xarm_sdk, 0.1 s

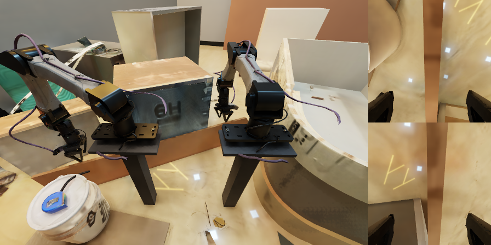R 418 -217 217, -19 -7 -98, -90 -38 20, 69. L 103 540 217, -18 -8 -98, 90 38 -19, 68. Camera -329 4 802, 77 3 -64, 3 -100 -1
right.set_servo_cartesian([418.4, -217.1, 216.6, 168.5, 0.2, -67.3])
right.set_gripper_position(651)
left.set_servo_cartesian([102.9, 540.0, 217.5, -168.9, 0.3, 112.9])
left.set_gripper_position(640)

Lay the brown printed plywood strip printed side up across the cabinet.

right.set_gripper_position(641)
left.set_servo_cartesian([102.0, 538.7, 216.0, -168.7, 0.7, 112.9])
left.set_gripper_position(639)
